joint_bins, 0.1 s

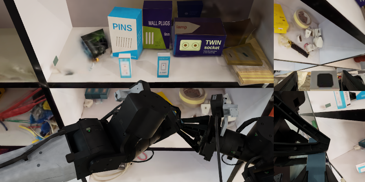R joints 17 63 26 43 -54 23, 255 -64 275, 33 94 6, 90 -30 -32, 18. L joints -59 78 71 -24 -25 -67, 269 -35 290, 75 -46 -47, 1 -71 70, 52. Camera -80 1 728, 70 7 -71, 7 -100 -3

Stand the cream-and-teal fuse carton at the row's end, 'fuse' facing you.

128 128 128 128 128 128 0 128 128 128 128 128 128 136
